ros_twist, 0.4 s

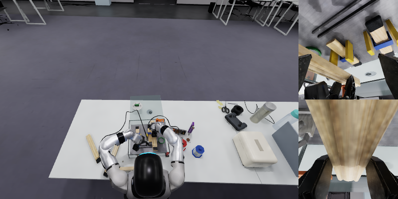R 406 -49 79, 45 2 -89, -4 100 0, 34. L 281 33 108, 29 -18 -94, 53 85 0, 80. Camera -108 13 1027, 65 -3 -76, -3 -100 2

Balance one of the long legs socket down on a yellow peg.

right_twist: {linear: {x: -0.001, y: 0.000, z: -0.021}, angular: {x: 0.00, y: 0.00, z: 0.00}}
right_gripper: {position: 0.000}
left_twist: {linear: {x: 0.000, y: 0.000, z: 0.000}, angular: {x: 0.00, y: 0.00, z: 0.00}}
left_gripper: {position: 0.080}
